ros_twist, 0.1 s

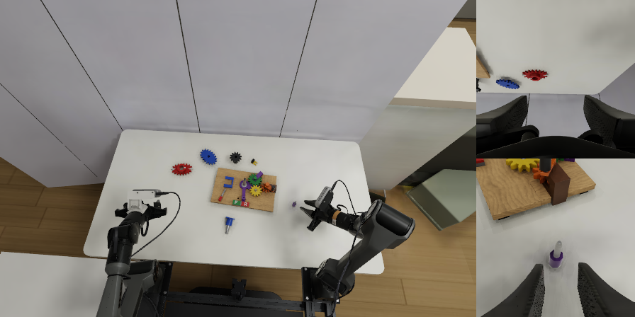R 273 -265 67, 51 65 -57, 82 -56 10, 26. L 220 325 185, 68 5 -73, -6 100 1, 69. Camera -95 6 1091, 49 0 -87, 3 -100 1

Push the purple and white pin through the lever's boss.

right_twist: {linear: {x: 0.009, y: 0.011, z: -0.015}, angular: {x: 0.03, y: 0.00, z: 0.00}}
right_gripper: {position: 0.026}
left_twist: {linear: {x: 0.000, y: 0.000, z: 0.000}, angular: {x: 0.00, y: 0.00, z: 0.00}}
left_gripper: {position: 0.069}
